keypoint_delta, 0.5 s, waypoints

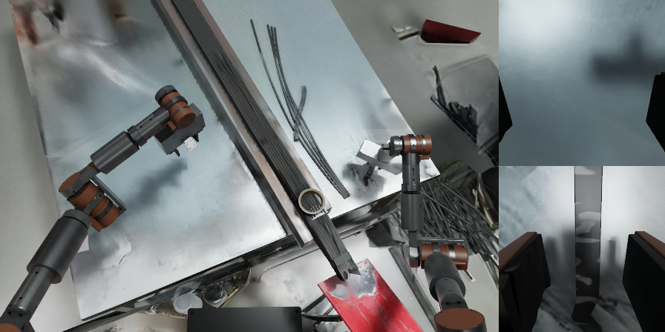R 423 1267 518, 11 97 22, 88 1 -48, 36. L -207 1117 521, 1 100 0, -76 1 -66, 66. Camera 1315, -1 93 37, 100 1 0

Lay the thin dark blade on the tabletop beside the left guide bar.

R500529495497500499504499494 L500500500503500503496500497
